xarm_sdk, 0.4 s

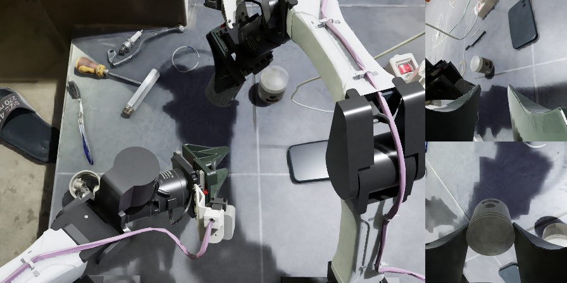R 382 -28 120, 2 63 -78, 68 -58 -45, 57. L 209 -21 158, 34 -89 -32, -69 -1 -72, 38. Camera -2 -6 848, 34 1 -94, 1 -100 0
right.set_servo_cartesian([382.4, -28.0, 119.8, -150.1, -26.1, 35.6])
right.set_gripper_position(556)
left.set_servo_cartesian([208.6, -20.8, 157.6, -113.6, -37.9, -144.0])
left.set_gripper_position(368)

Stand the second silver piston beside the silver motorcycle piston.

right.set_servo_cartesian([409.0, -41.5, 84.6, -173.3, -26.6, 55.6])
right.set_gripper_position(428)
left.set_servo_cartesian([198.0, -46.5, 158.4, -114.7, -15.4, -143.1])
left.set_gripper_position(370)
